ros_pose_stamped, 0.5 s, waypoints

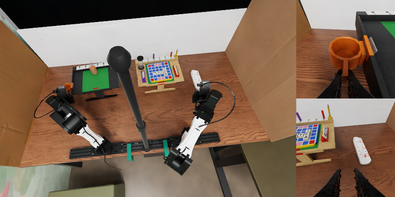R 245 -341 250, 91 -11 -41, -11 -99 1, 19. L 392 514 138, 93 11 -34, 10 -99 -6, 6. Camera -194 -10 1011, 48 -3 -88, -10 -99 -2
right_pose: {position: {x: 0.2448, y: -0.3406, z: 0.2503}, orientation: {x: 0.838, y: -0.046, z: 0.543, w: 0.034}}
right_gripper: {position: 0.0188}
left_pose: {position: {x: 0.3923, y: 0.5139, z: 0.1385}, orientation: {x: -0.817, y: -0.023, z: -0.573, w: 0.052}}
left_gripper: {position: 0.0057}

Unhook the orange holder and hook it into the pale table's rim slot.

right_pose: {position: {x: 0.2448, y: -0.3407, z: 0.2504}, orientation: {x: 0.838, y: -0.045, z: 0.543, w: 0.035}}
right_gripper: {position: 0.0189}
left_pose: {position: {x: 0.3923, y: 0.5165, z: 0.1559}, orientation: {x: -0.802, y: 0.078, z: -0.556, w: 0.203}}
left_gripper: {position: 0.0000}
